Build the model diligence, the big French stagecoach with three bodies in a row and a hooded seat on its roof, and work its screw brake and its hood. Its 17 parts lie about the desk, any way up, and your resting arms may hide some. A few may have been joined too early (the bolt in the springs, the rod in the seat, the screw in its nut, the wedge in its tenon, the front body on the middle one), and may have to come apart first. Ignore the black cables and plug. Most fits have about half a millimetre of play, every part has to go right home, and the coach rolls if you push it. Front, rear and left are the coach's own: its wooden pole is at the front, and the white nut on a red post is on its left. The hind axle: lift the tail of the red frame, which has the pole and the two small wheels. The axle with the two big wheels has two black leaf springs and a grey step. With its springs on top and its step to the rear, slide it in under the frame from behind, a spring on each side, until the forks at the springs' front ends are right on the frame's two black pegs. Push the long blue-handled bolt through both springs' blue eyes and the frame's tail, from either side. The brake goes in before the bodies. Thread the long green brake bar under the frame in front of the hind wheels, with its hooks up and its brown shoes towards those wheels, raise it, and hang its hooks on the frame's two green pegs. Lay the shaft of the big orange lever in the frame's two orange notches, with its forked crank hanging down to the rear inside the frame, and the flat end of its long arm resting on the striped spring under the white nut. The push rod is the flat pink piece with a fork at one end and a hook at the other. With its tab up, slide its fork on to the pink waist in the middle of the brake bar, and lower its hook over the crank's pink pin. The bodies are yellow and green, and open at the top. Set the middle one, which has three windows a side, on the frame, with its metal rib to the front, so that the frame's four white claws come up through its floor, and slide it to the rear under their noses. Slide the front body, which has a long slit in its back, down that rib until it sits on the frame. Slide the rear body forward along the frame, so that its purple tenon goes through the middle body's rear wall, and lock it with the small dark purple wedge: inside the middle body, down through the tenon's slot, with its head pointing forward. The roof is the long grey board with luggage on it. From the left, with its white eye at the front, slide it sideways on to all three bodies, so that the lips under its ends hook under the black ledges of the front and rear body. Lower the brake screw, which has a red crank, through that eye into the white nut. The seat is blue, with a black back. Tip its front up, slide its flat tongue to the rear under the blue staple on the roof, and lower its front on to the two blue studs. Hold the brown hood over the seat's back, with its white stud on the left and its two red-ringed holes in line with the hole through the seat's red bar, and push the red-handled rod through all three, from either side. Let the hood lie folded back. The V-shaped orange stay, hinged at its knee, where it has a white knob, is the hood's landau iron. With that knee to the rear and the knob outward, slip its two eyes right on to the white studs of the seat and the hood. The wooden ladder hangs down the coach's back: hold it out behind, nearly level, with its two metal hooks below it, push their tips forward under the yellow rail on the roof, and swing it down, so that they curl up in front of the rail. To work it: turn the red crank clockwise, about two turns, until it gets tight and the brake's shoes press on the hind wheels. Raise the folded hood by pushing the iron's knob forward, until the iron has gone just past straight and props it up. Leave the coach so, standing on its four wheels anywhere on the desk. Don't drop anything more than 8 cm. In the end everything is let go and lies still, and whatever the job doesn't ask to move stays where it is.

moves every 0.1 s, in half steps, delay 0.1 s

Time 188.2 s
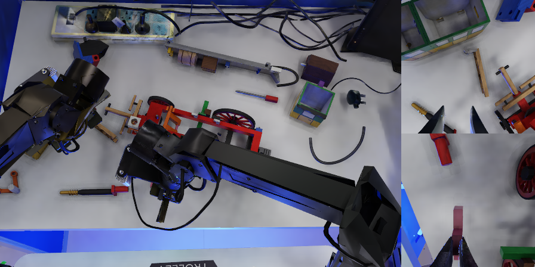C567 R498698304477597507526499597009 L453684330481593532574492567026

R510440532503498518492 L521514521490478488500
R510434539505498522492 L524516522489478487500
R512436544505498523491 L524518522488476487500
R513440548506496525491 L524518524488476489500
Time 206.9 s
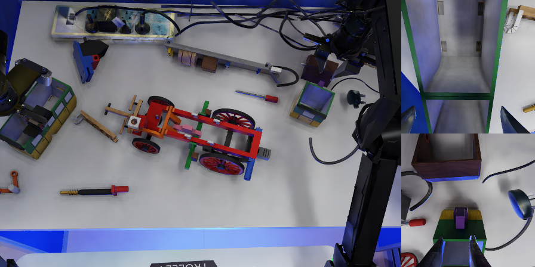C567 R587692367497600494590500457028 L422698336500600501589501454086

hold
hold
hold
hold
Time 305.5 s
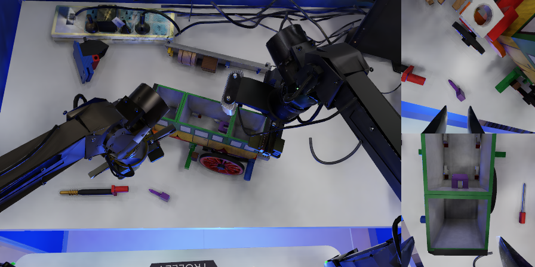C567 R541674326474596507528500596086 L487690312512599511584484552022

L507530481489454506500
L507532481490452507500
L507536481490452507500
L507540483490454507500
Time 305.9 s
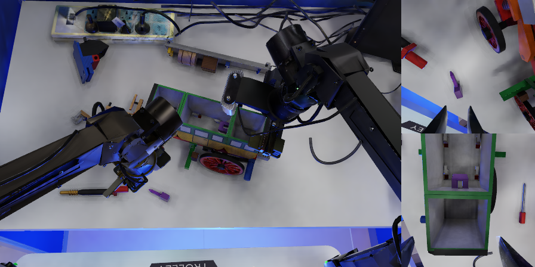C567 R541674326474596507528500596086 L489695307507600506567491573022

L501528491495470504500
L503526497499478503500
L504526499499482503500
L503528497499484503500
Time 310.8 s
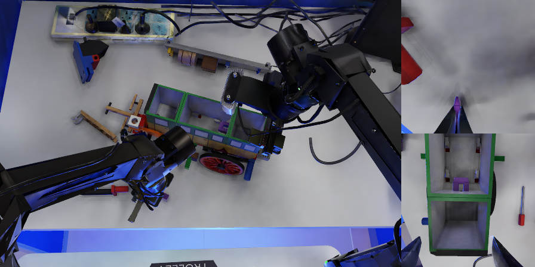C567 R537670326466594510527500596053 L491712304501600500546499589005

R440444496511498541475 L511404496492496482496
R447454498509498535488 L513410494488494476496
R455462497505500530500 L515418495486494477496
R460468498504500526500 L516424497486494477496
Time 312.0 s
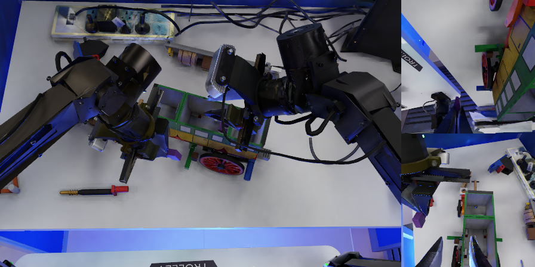C567 R514647324422559520524499597029 L498669313547587487531498595005

R495500504 L521464541487498473496
L519470534490498476496
L517476528491498480496
L516480524495500483496
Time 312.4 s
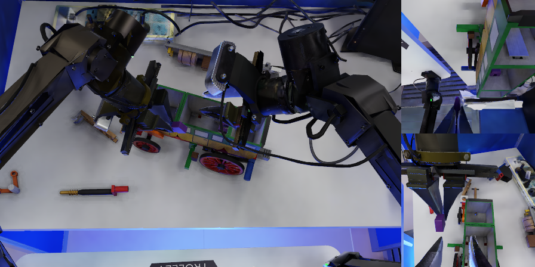C567 R514647324421558520525500597029 L501665321559579483527500596005

L512484519496500487496
L511484515496500487496
L511486513496500489496
L511488513496500489496
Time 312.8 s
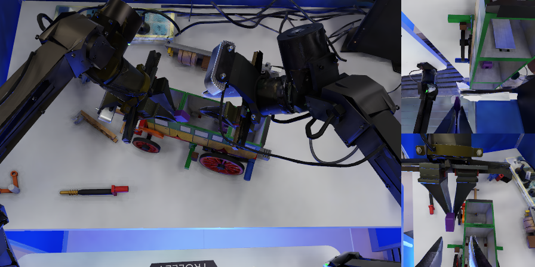C567 R513647324421558520525500597029 L502663324563575482526501597005

L511488513496500489496
L511486513496500489496
L509488510500500492496
L508490504500502494496
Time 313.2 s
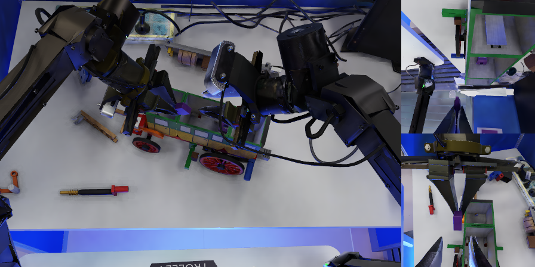C567 R513647324421558520524500597029 L502662327566573482525501597005

L507492502
L506494500
L508494500
L508494500
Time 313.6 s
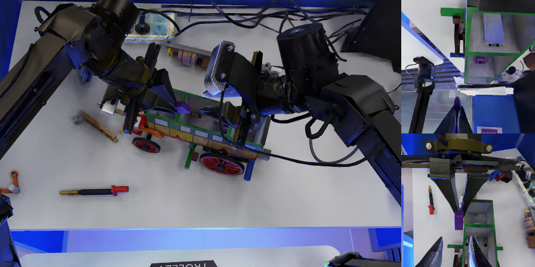C567 R513647324421558520524500597029 L503662327566573482526501597005

L505496503
L503498501
hold
hold
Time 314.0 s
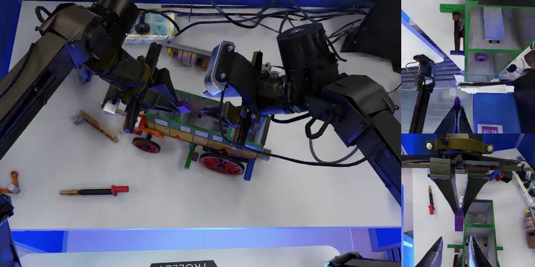C567 R513647324421558520524500597029 L503661327567572481526501597005

hold
hold
R489508504
R477518507
R483516505
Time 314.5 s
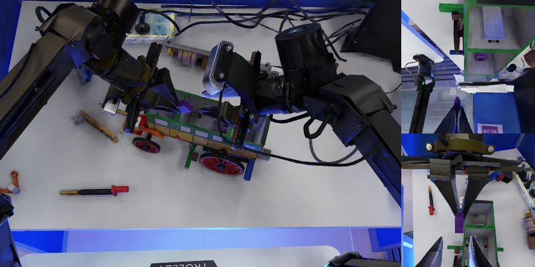C567 R511649324421558519524501597029 L503661327567571481526501597005

R486512509
R484510509503502501500
R482514510
R490510507
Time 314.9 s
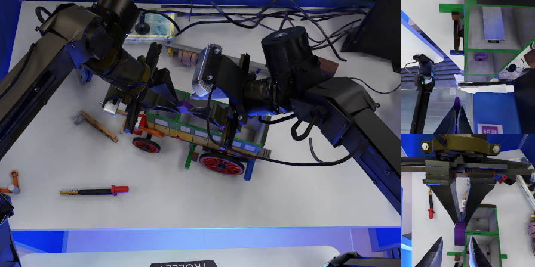C567 R508651325420557518523501597029 L503661327567571481526501597005

R492506507
R492506507
R489510506
R489510506
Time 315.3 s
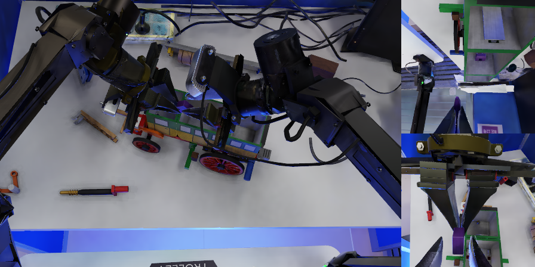C567 R506653326420557519524501597029 L503661327567571481526501597005

R489508506
R494506506
R497502505
R499500504
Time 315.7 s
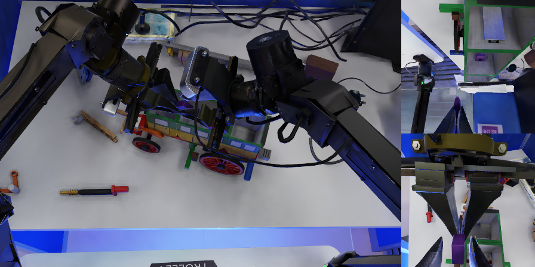C567 R504654326420557519524501597029 L503661327567571481526501597005

hold
hold
R501500504
hold
hold
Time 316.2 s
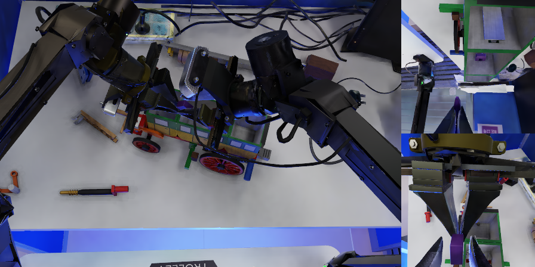C567 R505654326421557519524501597029 L503661327567571481526501597005

hold
R500498500500500500471
R500498500500500500471
R500498500500500500486
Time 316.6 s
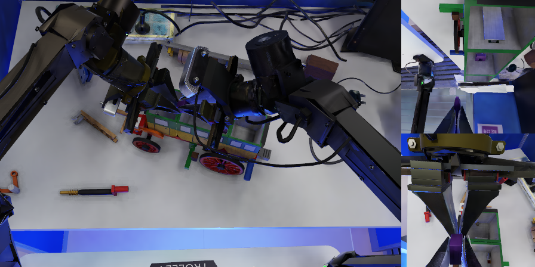C567 R504654326421558519524501597012 L503661327568571482526500597005

R500500500500500500489
R500498500500500500489
R500498500500500500489
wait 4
L500500500500500500514
L500500500498500501512
L500500500500500500508
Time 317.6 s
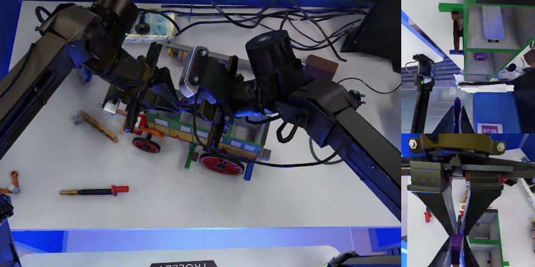C567 R504654326421558520524501597012 L503661327568571481526501597015

hold
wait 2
L485484507
L471470509
L461462508
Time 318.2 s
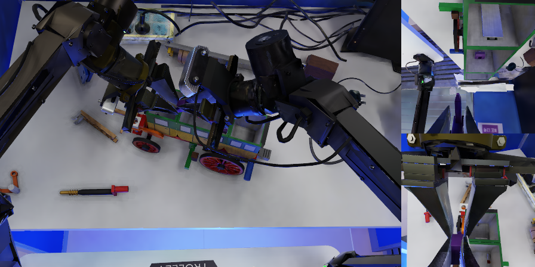C567 R504654326421558520524501597012 L502659328568571482526499597015

L459464504
L475480500
L491496497
L501504496
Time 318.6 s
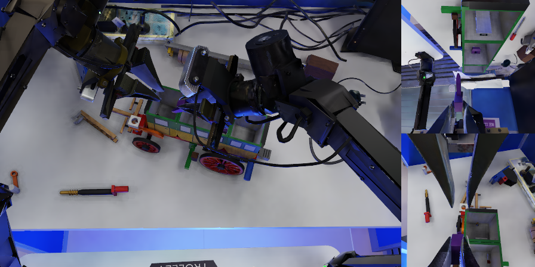C567 R504654326421558520524501597012 L495653330568571483525499597015

L501504497
hold
hold
hold
hold
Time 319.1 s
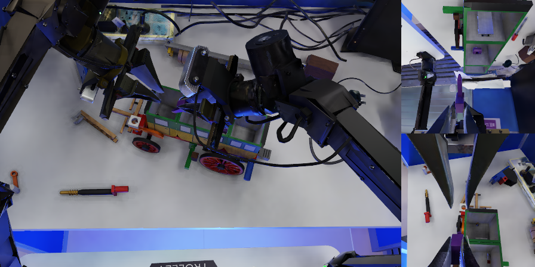C567 R504654326421558520524501597012 L495653329568571482526500597015

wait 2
R511510503496500487490 L476500516498490501500
R521518506494500475490 L452500534498482501500
R523518505496502474490 L451500536501482502500
R527520506495502470490 L450498535501484502500
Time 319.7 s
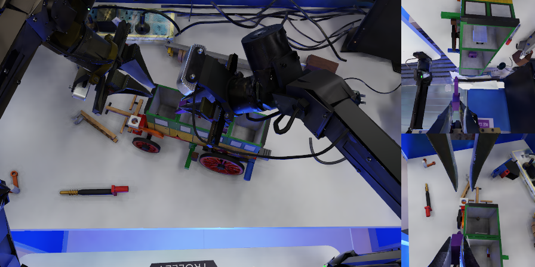C567 R506656327427566517525502597012 L489654334569571487518501598015

R530520507494502466490 L445498538503482501500
R527520506493500471490 L450498535500482500500
R530522503492500467490 L474500519500490500500
R533524506492502463490 L495498506
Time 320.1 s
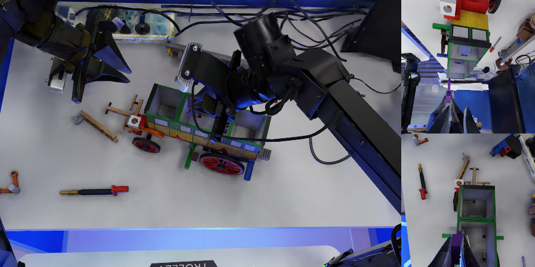C567 R510658329439578514525502597012 L481653339570571493509501600015

R540526506491502457490
R541528504490500455490
R540528502490500455490
R542526501490500455490
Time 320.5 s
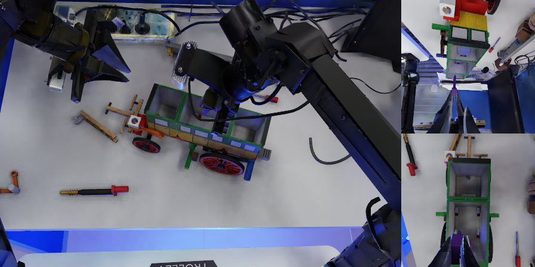C567 R516663331461592510527501596012 L481653339570571493509501600015

R540526500489500459490
R537526499492500467490
R528520495495498477490
R522516495498498486490
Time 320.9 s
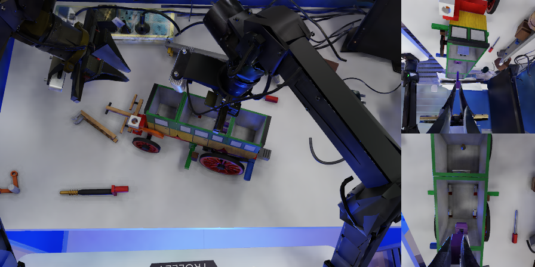C567 R521668332480598505528501596012 L481653340570571493509501600015

R515514495500498494490
R513516496
R512510498
R512508498
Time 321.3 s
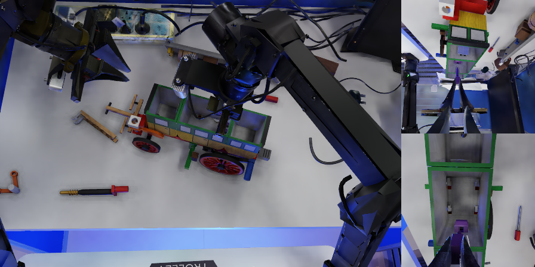C567 R522671331481598504528502596012 L481653340570571493508501600015

R512510498
R512506498
R508500500
R508496498
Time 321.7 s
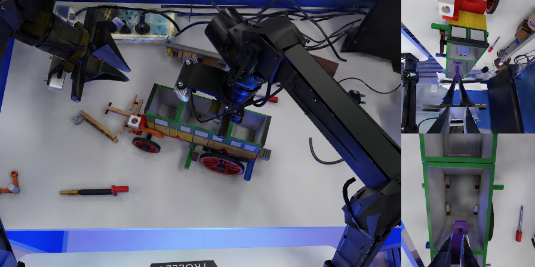C567 R523673331481598504528502596012 L481653340570571493508501600015

R508496498
R508496498
R508496498
R506498498
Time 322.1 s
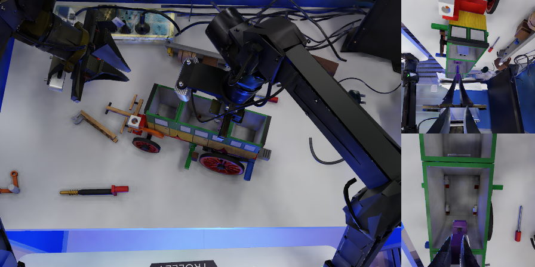C567 R523673331481598504528501596012 L481653340570571493508501600015

R505500496
hold
hold
hold
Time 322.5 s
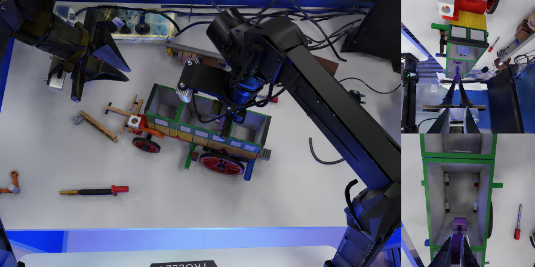C567 R524673331482598504527501596012 L481653340570571493508501600015

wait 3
R500506500
R500514500
R501516502
R499514503
R499512503
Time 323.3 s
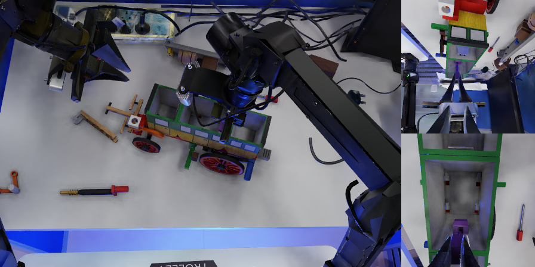C567 R524676331483598504527501596012 L481653340570571493508501600015

R501512502
R501512502
R501512502
R501514502
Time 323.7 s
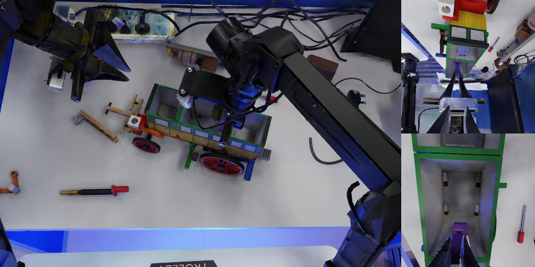C567 R524678331483598504527500596012 L481653340570571493508501600015

R501516502
R501516502
R500516500
R500516500
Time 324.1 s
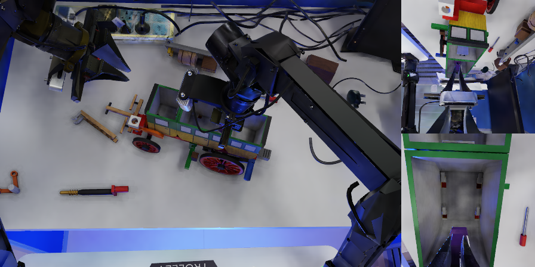C567 R524681331483598504527500596012 L481653340570571493508501600015

R501516502
R501514502
R501518502
R500516500
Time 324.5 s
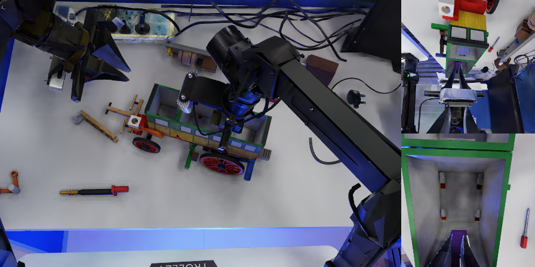C567 R524682331482598506527499596012 L481653340570571493508501600015

R500516500
R500516500
R501516502
R501516502
R500516500
R500510500
R500502500
hold
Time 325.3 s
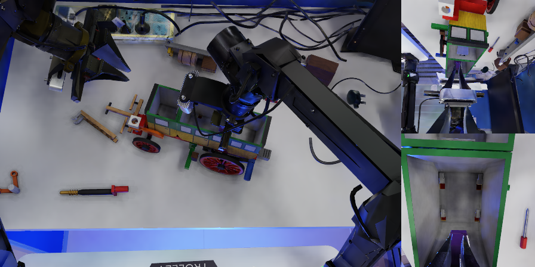C567 R524682331482598506527499596012 L481653340570571493508501600015

R500504500
R500504500
R500504500
R500504500
R500504500
hold
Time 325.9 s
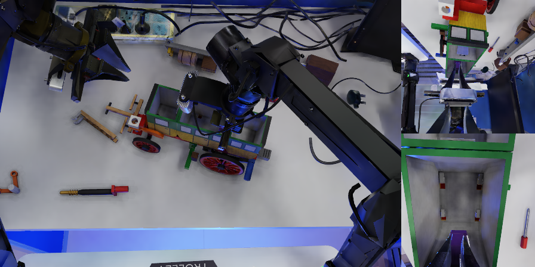C567 R524682331482598505527500596012 L481653340570571493508501600015

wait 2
R500502500500500500517
R500502500500500500517
R500500500500500500513
R500494500
